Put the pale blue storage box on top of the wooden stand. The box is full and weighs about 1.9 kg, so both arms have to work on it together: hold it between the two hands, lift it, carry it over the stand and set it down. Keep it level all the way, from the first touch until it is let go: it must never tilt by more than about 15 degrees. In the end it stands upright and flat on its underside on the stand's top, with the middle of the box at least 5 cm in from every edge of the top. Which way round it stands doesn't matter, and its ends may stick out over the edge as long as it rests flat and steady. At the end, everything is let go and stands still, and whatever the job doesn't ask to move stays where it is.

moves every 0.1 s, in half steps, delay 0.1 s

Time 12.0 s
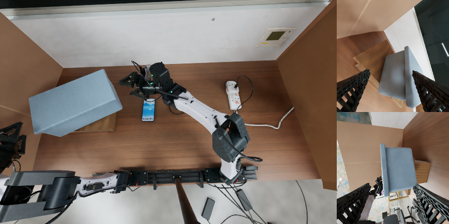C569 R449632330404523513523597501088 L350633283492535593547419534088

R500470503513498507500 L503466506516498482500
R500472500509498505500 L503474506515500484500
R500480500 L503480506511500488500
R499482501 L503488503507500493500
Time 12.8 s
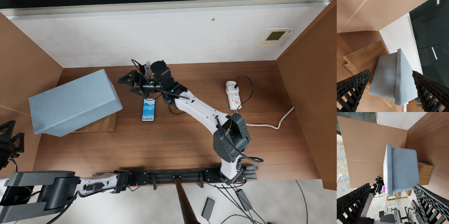C569 R449628331403520513521598508088 L351628284494528596539412528088

hold
hold
hold
hold
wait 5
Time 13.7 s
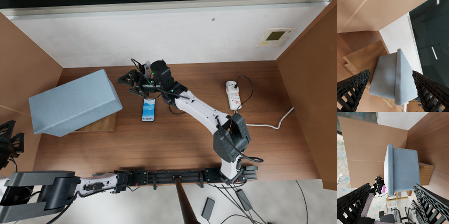C569 R449628331403519513520598508088 L351628284495528596539412528088

hold
hold
hold
hold
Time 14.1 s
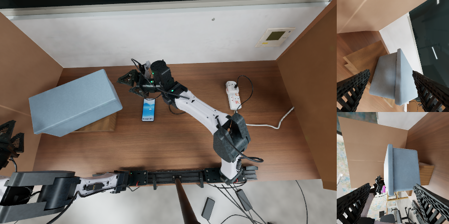C569 R449628331403519513520598508088 L351628284495528596540412528088

hold
hold
hold
hold
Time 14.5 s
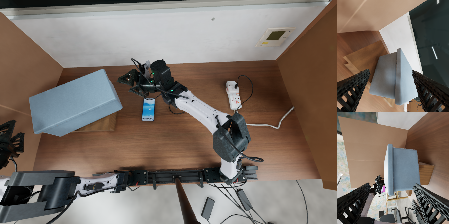C569 R449628331403519513520598508088 L351628284494528596540412528088

done
